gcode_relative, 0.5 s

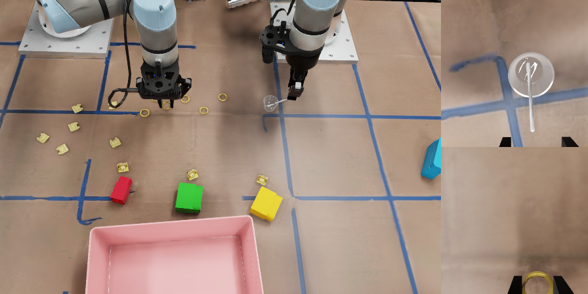R 302 -67 36, 0 0 -100, 1 -100 0, 24. L 294 255 84, 2 5 -100, -98 18 -1, 36. Camera 866 16 804, -49 6 -87, 2 100 6

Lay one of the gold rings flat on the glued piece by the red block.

T1 G91 G1 X65.0 Y-98.2 Z-0.8 A0.0 B0.0 C0.0 S15.1
T2 G91 G1 X0.0 Y0.0 Z0.0 A0.0 B0.0 C0.0 S36.5
